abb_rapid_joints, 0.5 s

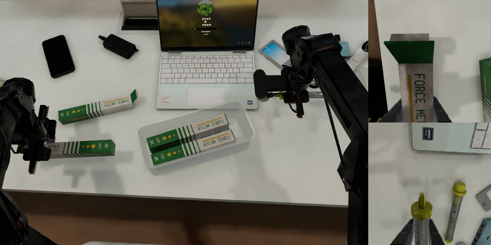R joints 14 130 119 -68 2 -80, 479 -204 76, 18 -1 -98, 98 5 18, 17. L joints 18 98 79 -68 -5 -74, 298 419 94, -1 9 -100, 100 5 0, 32. Camera 3 4 850, 45 9 -89, 5 -100 -7
T_ROB_R: MoveAbsJ [13.9,129.8,119.2,-67.7,2.4,-80.0], vmax, fine, tool0;
T_ROB_R: g_MoveTo 17.1;
T_ROB_L: MoveAbsJ [18.2,98.3,79.0,-68.4,-4.9,-74.0], vmax, fine, tool0;
T_ROB_L: g_MoveTo 31.7;

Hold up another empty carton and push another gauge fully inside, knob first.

T_ROB_R: MoveAbsJ [16.8,106.3,98.5,-64.1,6.0,-77.9], vmax, fine, tool0;
T_ROB_R: g_MoveTo 3.3;
T_ROB_L: MoveAbsJ [20.6,99.6,92.7,-83.1,0.3,-61.9], vmax, fine, tool0;
T_ROB_L: g_MoveTo 26.9;
